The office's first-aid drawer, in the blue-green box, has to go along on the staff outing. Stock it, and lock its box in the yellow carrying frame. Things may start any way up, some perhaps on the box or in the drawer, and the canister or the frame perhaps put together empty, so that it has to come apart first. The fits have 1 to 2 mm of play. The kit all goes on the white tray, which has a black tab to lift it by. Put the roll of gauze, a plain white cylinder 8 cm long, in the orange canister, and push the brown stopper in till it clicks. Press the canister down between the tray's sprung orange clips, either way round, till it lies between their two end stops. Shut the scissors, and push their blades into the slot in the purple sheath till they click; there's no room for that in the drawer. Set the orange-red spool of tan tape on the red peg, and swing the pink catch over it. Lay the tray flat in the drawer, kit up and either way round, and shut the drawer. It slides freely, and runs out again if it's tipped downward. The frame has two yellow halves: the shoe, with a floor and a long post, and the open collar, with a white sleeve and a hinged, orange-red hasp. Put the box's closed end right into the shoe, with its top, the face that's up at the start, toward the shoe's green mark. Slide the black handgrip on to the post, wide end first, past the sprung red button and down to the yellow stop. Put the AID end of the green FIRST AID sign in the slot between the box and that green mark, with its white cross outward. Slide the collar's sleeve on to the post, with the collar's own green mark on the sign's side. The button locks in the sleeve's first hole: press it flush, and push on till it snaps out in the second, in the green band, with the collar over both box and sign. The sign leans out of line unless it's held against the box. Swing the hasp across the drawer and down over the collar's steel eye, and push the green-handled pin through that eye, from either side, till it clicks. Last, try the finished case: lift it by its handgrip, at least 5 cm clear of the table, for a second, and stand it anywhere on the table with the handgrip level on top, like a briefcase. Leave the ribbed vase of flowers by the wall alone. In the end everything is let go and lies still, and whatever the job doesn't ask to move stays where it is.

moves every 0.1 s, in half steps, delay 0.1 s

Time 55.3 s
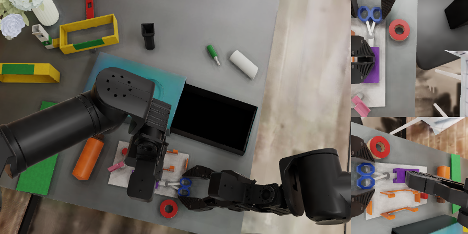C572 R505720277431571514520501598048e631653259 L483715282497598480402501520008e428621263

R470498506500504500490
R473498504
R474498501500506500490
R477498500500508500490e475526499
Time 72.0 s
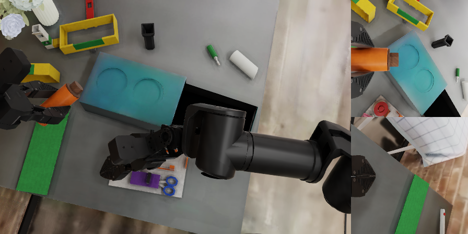C572 R456713286432570480472500596000e582662273 L435683322534587535560508420043e395619219

R500500534
R506500534
R515500534
R520500531
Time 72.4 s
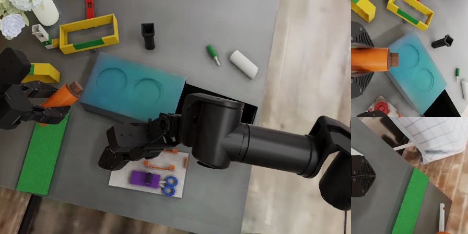C572 R455712291432570480471500596000e580660274 L435683322534587535560508420043e395619219

R521500528
R520500525
R514500518
R512500513
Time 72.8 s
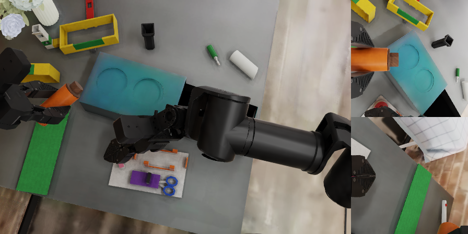C572 R458713295432570480471500596000e582659275 L435683322534587535560508420043e395619219

R508500507
R506500507
R504500506
R504500506
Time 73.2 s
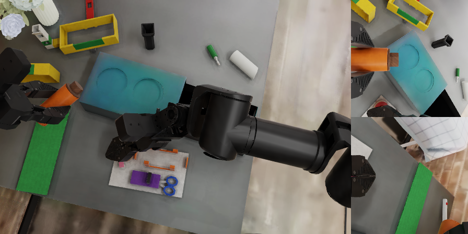C572 R459713296432570480472500596000e583659275 L435683322534587535560508420043e395619219

R503500503
R503500503
R503500503
R503500503
R503500503
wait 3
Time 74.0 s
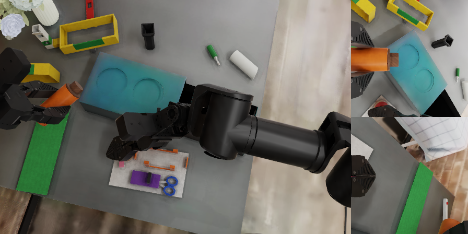C572 R460713297432570480472500596000e583658275 L435683322534587535560508420043e395619219

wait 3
R504500500
R506502500
R509502499
R508502497
R504502495
